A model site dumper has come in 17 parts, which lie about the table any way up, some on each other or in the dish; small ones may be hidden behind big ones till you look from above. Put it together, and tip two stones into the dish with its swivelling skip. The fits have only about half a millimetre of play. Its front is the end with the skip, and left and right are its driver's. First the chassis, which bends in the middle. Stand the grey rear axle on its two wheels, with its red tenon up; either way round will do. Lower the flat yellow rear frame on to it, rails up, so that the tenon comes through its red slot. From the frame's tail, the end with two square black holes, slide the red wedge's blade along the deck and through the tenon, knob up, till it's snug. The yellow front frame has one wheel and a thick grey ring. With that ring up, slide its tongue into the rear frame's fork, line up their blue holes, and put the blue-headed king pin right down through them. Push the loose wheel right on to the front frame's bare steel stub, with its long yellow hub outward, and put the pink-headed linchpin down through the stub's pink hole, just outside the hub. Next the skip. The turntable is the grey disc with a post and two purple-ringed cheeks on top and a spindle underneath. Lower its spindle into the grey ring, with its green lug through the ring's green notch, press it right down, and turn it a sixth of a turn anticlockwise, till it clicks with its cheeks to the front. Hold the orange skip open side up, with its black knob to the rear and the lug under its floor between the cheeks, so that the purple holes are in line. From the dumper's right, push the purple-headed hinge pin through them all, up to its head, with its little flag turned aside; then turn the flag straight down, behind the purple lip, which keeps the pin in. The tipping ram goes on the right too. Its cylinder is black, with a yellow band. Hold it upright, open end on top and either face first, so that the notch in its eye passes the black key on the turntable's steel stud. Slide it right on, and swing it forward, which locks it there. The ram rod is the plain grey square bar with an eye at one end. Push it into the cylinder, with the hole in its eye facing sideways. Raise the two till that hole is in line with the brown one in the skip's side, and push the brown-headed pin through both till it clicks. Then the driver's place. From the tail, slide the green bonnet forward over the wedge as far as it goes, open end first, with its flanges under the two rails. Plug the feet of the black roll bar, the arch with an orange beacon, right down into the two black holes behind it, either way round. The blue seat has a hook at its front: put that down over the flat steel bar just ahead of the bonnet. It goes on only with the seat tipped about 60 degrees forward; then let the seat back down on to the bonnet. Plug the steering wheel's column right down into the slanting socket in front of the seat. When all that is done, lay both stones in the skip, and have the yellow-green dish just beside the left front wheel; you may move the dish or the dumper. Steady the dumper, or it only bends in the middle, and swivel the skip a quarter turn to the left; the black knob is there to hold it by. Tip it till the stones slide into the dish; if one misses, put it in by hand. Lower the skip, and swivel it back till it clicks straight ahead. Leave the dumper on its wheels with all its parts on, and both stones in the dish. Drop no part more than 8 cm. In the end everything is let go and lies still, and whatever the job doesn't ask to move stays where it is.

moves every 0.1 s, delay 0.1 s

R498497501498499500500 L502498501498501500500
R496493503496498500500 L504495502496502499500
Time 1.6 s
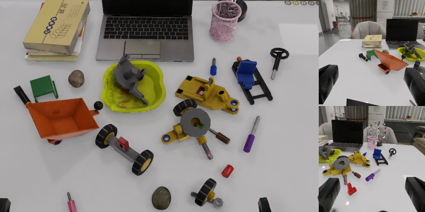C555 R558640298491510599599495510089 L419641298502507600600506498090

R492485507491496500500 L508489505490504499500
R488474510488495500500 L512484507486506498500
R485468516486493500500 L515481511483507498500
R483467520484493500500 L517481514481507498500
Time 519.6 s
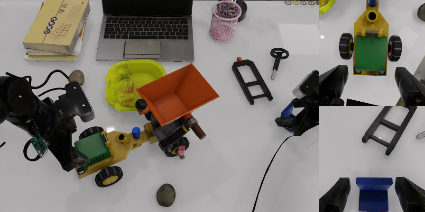C555 R582671363452576544568501573061 L457652329529595512542499409063

R512482490
R507489494
R505493497
R504496499
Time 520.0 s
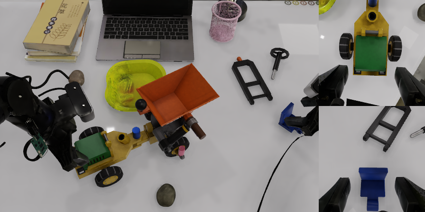C555 R584667361452576544568501573061 L457652329529595512542499409063

R503496500
R503496499
R503497499
R503497499
R502499500
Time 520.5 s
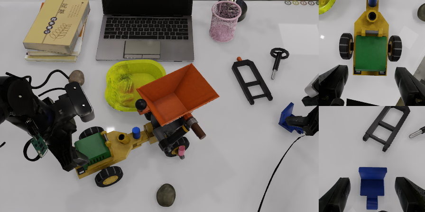C555 R585666361453576544568500573061 L457652329529595512542499409063

hold
hold
hold
R499497501499500500500
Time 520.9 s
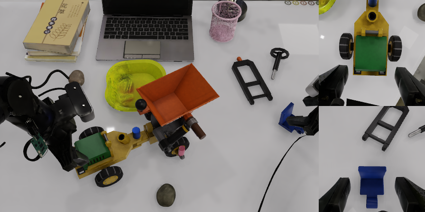C555 R585666360453576544569501572061 L457652329529595512542499409063

R498494502
R495487505496501500529
R492482508494502500529
R489481512490503499516
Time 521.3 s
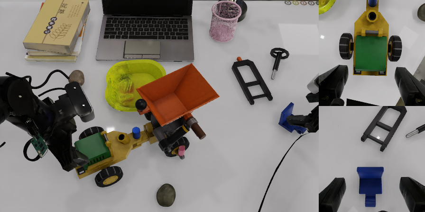C555 R586664361454578543570502571081 L457652329529595512542499409063

R486483514488504498500
R485493518487507497500
R485504520486510496500
R485511524486512495500
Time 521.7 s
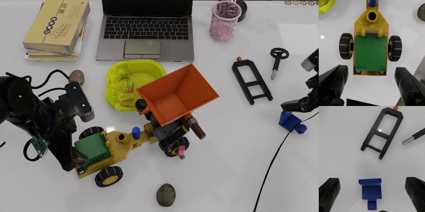C555 R582657366458583536574508567089 L457652329529595512542499409063

R486512526487513493500
R486510528489515492500
R486508528491516491500
R486508528494518490500
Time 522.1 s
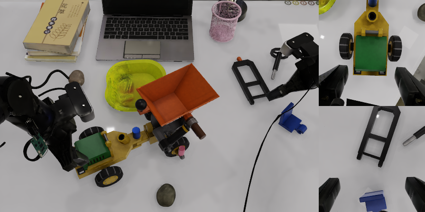C555 R577660374468591528583513554089 L457652329529595512542499409063

R486509528496518490500
R492507522499513492500
R494510517500510493500
R496512514501508493500
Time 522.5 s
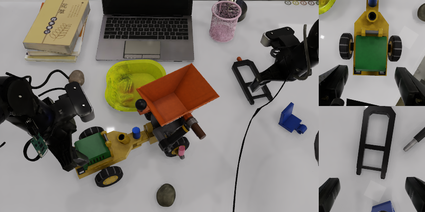C555 R571664380480595524592511537089 L457652329529595512542499409063

R496512514501508493500
R497510515502507493500
R499506515504505494500
R500504513504503494500
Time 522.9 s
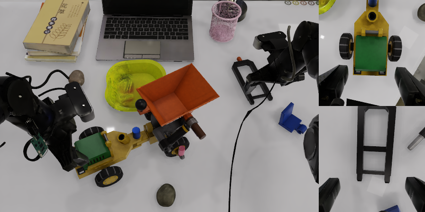C555 R569668381484597520595509530089 L457652329529595512542499409063

R501503513505502494500
R502503513505502494500
R501504512505502494500
R501504512505502495500
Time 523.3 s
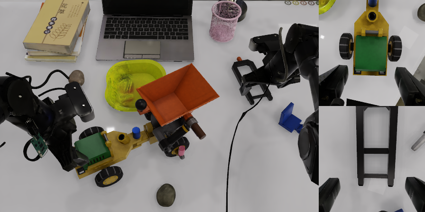C555 R567671382487597519596508526089 L457652329529595512542499409063

R502501512505501495500
R503499510505500495500
R504497510505499495500
R504496510506499495500
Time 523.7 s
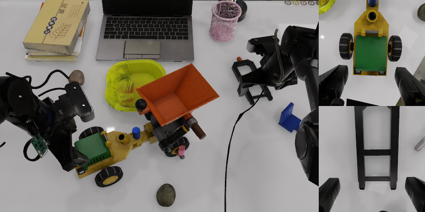C555 R567673382488597519597507524089 L457652329529595512542499409063

R504495510506499496500
R503495510506499496500
R503496508505499497500
R502496505503499497500
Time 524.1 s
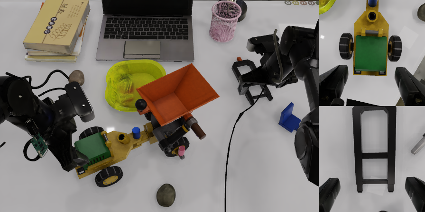C555 R567673384490597522597505524089 L457652329529595512542499409063

R501497503
R500497501
R500497501
R500497501
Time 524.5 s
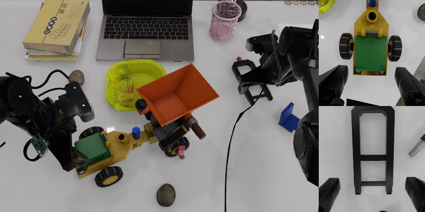C555 R568672385492597523597502525089 L457652329529595512542499409063

R500498500
hold
hold
hold
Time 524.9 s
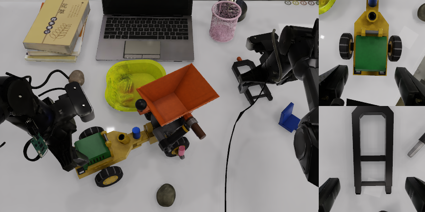C555 R568672385492597524597502525089 L457652329529595512542499409063

hold
R500505501
R500509502
R500515504501500500500
R500523504
R500525504
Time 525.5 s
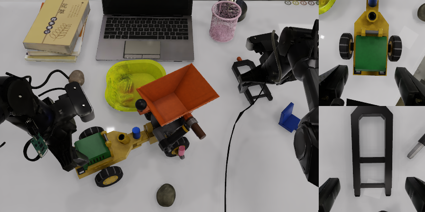C555 R568673386492596526597501525089 L457652329529595512542499409063

R499525504
R499519503
R498514502
R498509501
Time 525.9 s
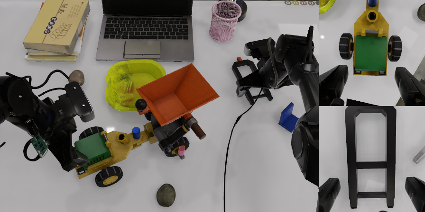C555 R568679387492596525597501525089 L457652329529595512542499409063

R499506501
R499506500499499500460
R499506500499499500460
R499506500499499500460
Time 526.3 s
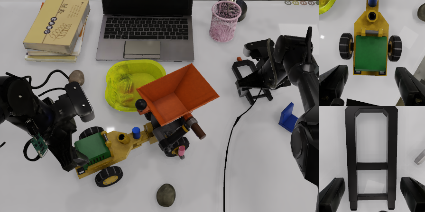C555 R568679387492596525597501525071 L457652329529595512542499409063

R499505500499499500460
R500504500500500500460
R500504499499500500460
R500504499
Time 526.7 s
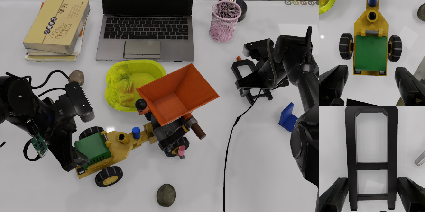C555 R568679387492596526597501526065 L457652329529595512542499409063

R500504499
R500494499
R500485499
R500478498
R500471498
R500473499
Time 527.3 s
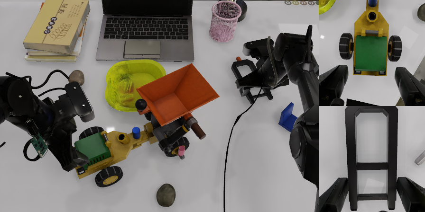C555 R567678387492597523596502526065 L457652329529595512542499409063

R501479500
R501484500
R501485501
R501485501
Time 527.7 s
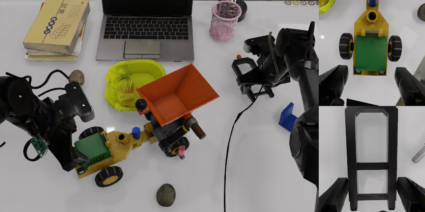C555 R567676386492597523596502526065 L457652329529595512542499409063

R501485501
R501487501
R501488501
R500492501
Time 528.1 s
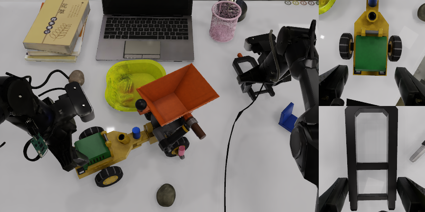C555 R567674386492597523597502526065 L457652329529595512542499409063

R500496500
hold
hold
hold
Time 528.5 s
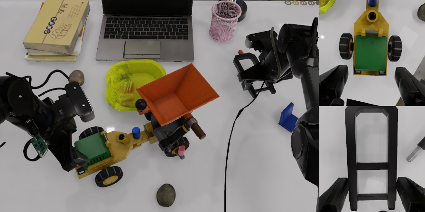C555 R567672387492597525597502526065 L457652329529595512542499409063

hold
L499499500500498500500
L499498500501496500500
L498494502501491499526
L498491503501487498526
R496496503502498500490 L497486504502482497515
R491491506504496500490 L497483505503479496500
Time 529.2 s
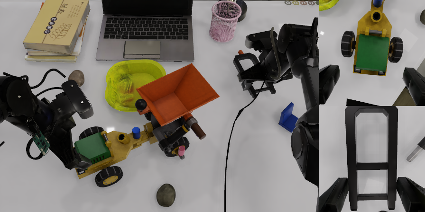C555 R567672387492597524597502526065 L457652330528595514551498414087

R483481510509492501490 L497482505504478495500
R475472515512488501490 L497483505504479495500
R476473515512488501490 L497486504503484495500
R473471515512488502490 L497487505503485495500
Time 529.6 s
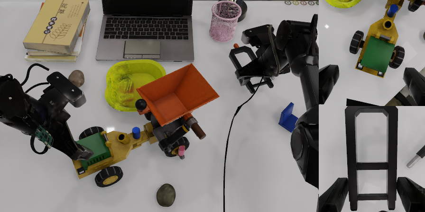C555 R564667389490595530594499533065 L456647331528593522569497428088

R471468516514488502490 L497487505503484495500
R472466516514488503490 L498486505504484495500
R471463516516488503490 L497486505504484495500
R469461515516488503490 L497485505504484495500
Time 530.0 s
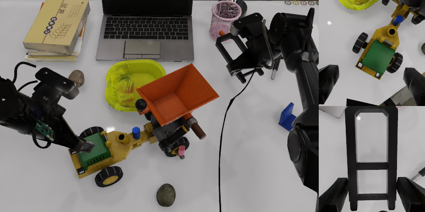C555 R555658392485591539589496545065 L456643331528592527580493440088

R470462515516488502490 L497486506504484495500
R469462513516488502490 L497485506504484494500
R468460513517488502490 L497485506505484493500
R468459513517489503490 L498485506505485493500
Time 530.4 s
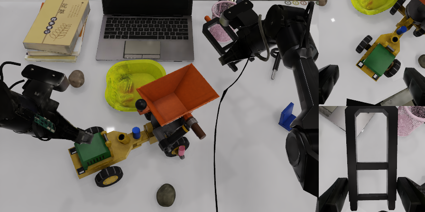C555 R547649394479585548583490555065 L455640332528590533589489456088

R464462512517490503490 L497485506505484493500
R459465510517490504490 L497484507505484493500
R459469509516490504490 L497484507505485493500
R456475507515491505490 L497484506505486493500
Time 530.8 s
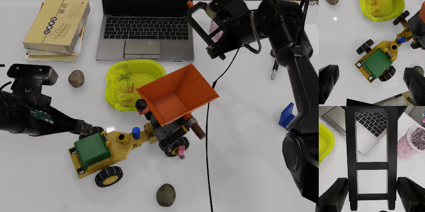C555 R537639396472578556575482563065 L454636332528588539594483472088

R454481505514491505490 L498483506506486493500
R452483504514492506490 L497483507506485492500
R452483503515493506490 L497483507506485492500
R451482501515493506490 L498483507506486492500
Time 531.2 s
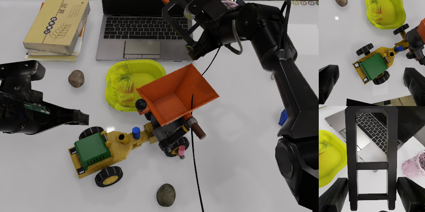C555 R523636395464571560568477569065 L453632332528585544596475487088

R452481500515494506490 L498483507506486492500
R467483502512497506490 L499486507506491494500
R468482500512497506490 L499486507506491494500
R465482498513497506490 L498485507506490493500
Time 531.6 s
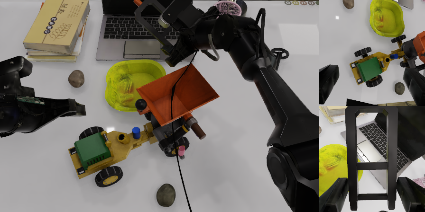C555 R509634392457565563562471573065 L453629332528583549595468500088

R459480496514496507490 L498483507506488492500
R466481498512498506490 L498486507506491494500
R467481495512498506490 L498486508506491494500
R466481492513499506490 L498484508506490493500
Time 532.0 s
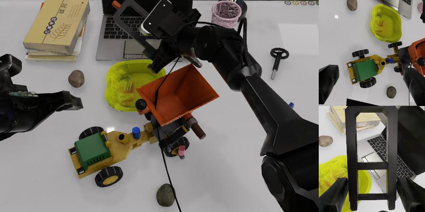C555 R498633388451558565558466574065 L452626332528580553591461511088

R463480490515498507490 L497482508507488491500
R470481494513499506490 L498484508507491493500
R471481491513500506490 L498484507507491493500
R471481487514501506490 L497484507507490493500
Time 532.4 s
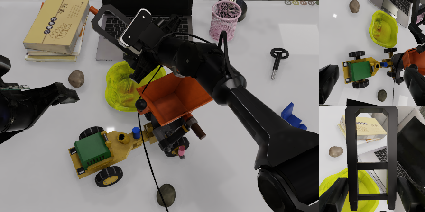C555 R487631383446551567555460574065 L452622332528577557586453521088

R468480484515500507490 L497482507507488491500
R475481490513501506490 L498484508507491493500
R477482487513501505490 L498483508507491493500
R478482483514502505490 L498482508507490491500
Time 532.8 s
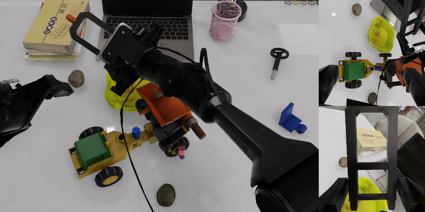C555 R477629375443543569553455572065 L451619332528575560579446530088

R478482481515503505490 L498481507507489490500
R476482476516503504490 L498478507508488488500
R479482473517503503490 L497477507508487487500
R489484484513505503490 L498481507507491491500
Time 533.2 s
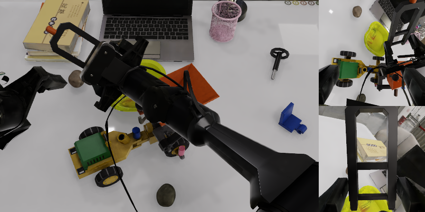C555 R469627365440534573552448568065 L450615332528571565567437539088

R493486484512506503490 L498484508507493493500
R494487480513506502490 L499486508507494495500
R499493476515507500490 L499487509507496497500
R500496475516506499490 L500489509507498499500
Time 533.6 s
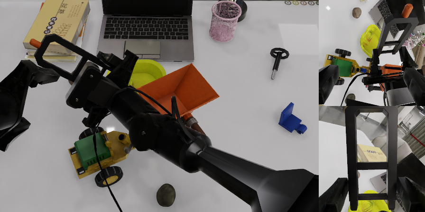C555 R465625356441527577553442561065 L450613331528568568558432545088

R503497484514505500490 L500490509507500500500
R505500491513504501490 L500490509507500501500
R506501495512503501490 L500491509507500501500
R506502496512503501490 L500491509507500501500
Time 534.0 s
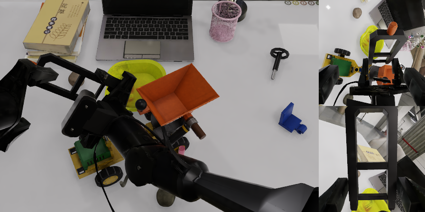C555 R466628348444521580554435554065 L450612331528568568556431545088

R504500497511502501490 L501492508507500501500
R502498498511502502490 L501494505505500500500
R501495501510502502490 L500497503
R500495501509501502490
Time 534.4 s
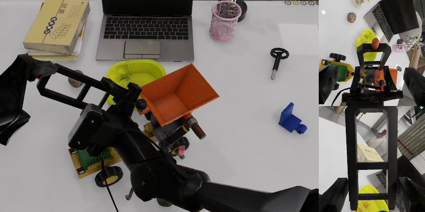C555 R468631346445517582553432550065 L450610333527564572557429541088

R500497500509500502490
R500499500509500502490
R499499500508500502490
R498496502507500502490
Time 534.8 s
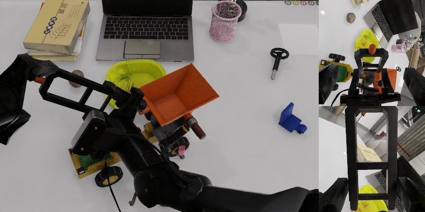C555 R469632344444514582553431548065 L450610333528563572557429541088

R497496503507501502490
R497495503507501502490
R498495504506501502490
R498496504506501502490
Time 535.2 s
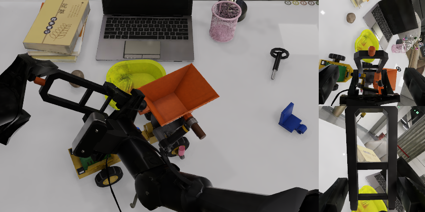C555 R469632344444513582554430548065 L450610333528563572557429541088

R498496504506501501490
R498497504505501501490
R498497503504501501490
R499497502
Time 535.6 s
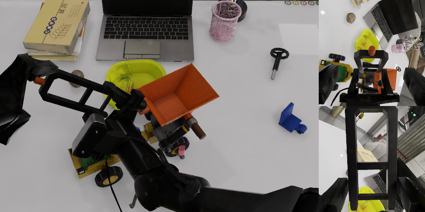C555 R469632345444510583554429545065 L450610333528563572557429541088

R499496501
R499496501
R499497500
hold
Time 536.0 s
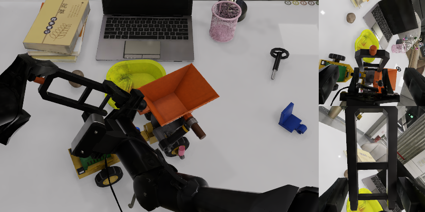C555 R468631345445508583555429543065 L450610333528563572557429541088

hold
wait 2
L502503504
L503506507
L505512515
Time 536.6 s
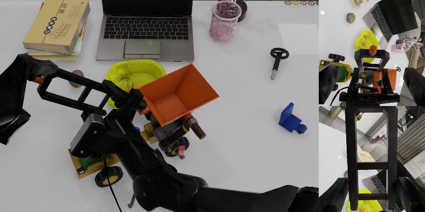C555 R468631345445508583555429543065 L450610334528563573557428540088

L507517520498500501500
L506517518
L506516516
L506512514
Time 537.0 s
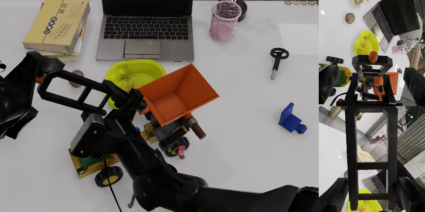C555 R468631345445508583555429543065 L451614338527564572557429541088

L506510513
L506509512
L506508510
L505507509
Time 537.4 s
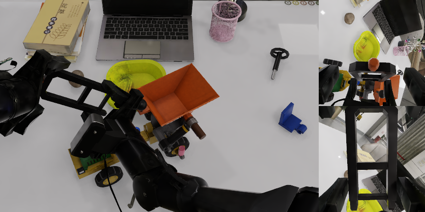C555 R468631345445508583555429543065 L452617342527564572557429542088

L505506508
L504504506
L504504506
L504505506
